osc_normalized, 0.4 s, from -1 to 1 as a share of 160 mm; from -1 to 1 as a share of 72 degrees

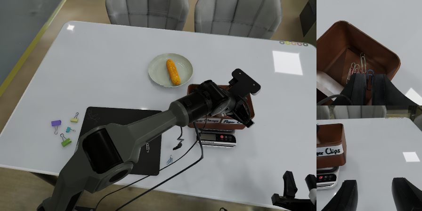R 191 -289 177, 95 0 -32, 1 -100 3, 36. L 387 -140 169, 45 -49 -75, -75 -67 -2, 5. Camera 4 35 733, 52 9 -85, 18 -98 0

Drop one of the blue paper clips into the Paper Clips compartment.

[0.000, 0.000, 0.000, 0.000, 0.000, 0.000, 0.14, 0.099, -0.003, -0.064, 0.008, -0.005, 0.006, 0.62]
